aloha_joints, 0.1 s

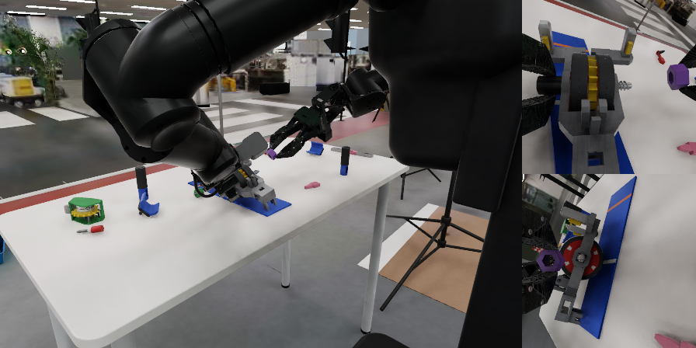R joints -50 -66 78 -110 153 0 -25, 410 -76 124, 24 80 -55, -94 6 -32, 27. L joints -43 57 -83 -110 2 16 -1, 453 70 39, 57 -60 -56, -75 -8 -66, 24. Camera -232 644 403, 65 -68 -34, -72 -70 0
[-0.755, 0.990, -1.441, -1.921, 0.028, 0.281, -0.010, 0.25, -0.869, -1.146, 1.357, -1.928, 2.676, 0.006, -0.433, 0.29]

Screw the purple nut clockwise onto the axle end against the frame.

[-0.742, 0.992, -1.432, -1.801, 0.060, 0.090, -0.010, 0.00, -0.869, -1.146, 1.357, -1.928, 2.676, 0.006, -0.433, 0.00]
